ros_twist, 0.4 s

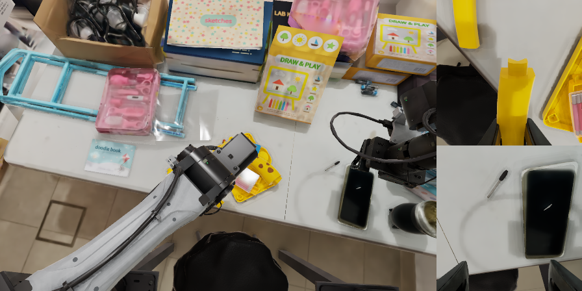R 312 -279 155, 0 1 -100, -32 -95 -1, 61. L 244 84 97, -1 2 -100, 72 -69 -2, 20. Camera 198 62 659, 28 1 -96, 6 -100 1

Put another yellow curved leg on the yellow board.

right_twist: {linear: {x: 0.000, y: 0.000, z: 0.000}, angular: {x: 0.00, y: 0.00, z: 0.00}}
right_gripper: {position: 0.061}
left_twist: {linear: {x: 0.107, y: -0.196, z: -0.015}, angular: {x: 0.01, y: 0.01, z: 0.42}}
left_gripper: {position: 0.000}
